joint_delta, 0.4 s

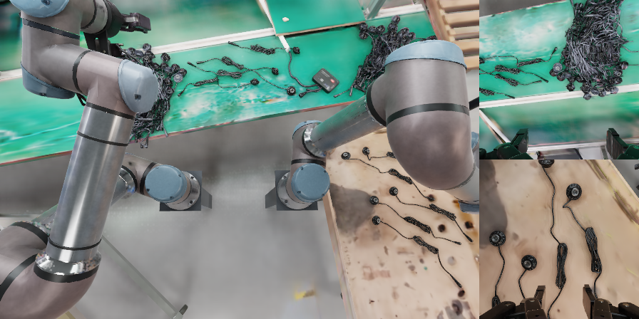R joints -7 -78 116 -128 -89 23, 71 -739 79, 1 0 -100, 87 -50 1, 46. L joints 71 -127 111 -104 -81 -16, 373 287 443, 53 -1 -85, -1 100 -2, 88. Camera -108 0 986, 23 -1 -97, -1 -100 0

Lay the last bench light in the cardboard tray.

done
